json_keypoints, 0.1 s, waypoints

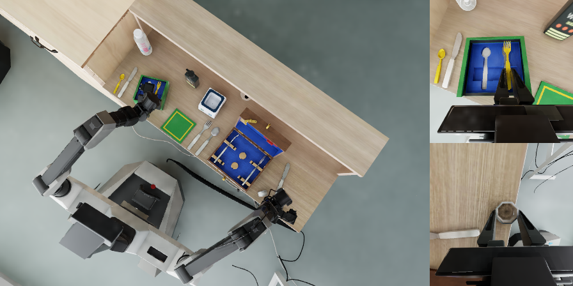R 381 -571 21, 2 -50 -86, -100 -8 2, 39. L 552 196 68, 66 21 -72, 28 -96 -2, 9. Camera 355 -239 1499, 10 6 -99, 51 -86 0
{"right": {"points": [378.5, -511.3, 124.7, 409.9, -569.2, 20.2, 351.4, -573.8, 21.6]}, "left": {"points": [472.6, 170.9, 154.4, 556.4, 181.6, 67.9, 548.2, 209.8, 68.4]}}

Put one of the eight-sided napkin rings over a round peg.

{"right": {"points": [386.7, -482.7, 163.4, 409.9, -537.7, 58.7, 390.3, -542.9, 59.1]}, "left": {"points": [473.2, 170.7, 154.6, 555.1, 186.5, 67.8, 549.5, 205.7, 68.3]}}
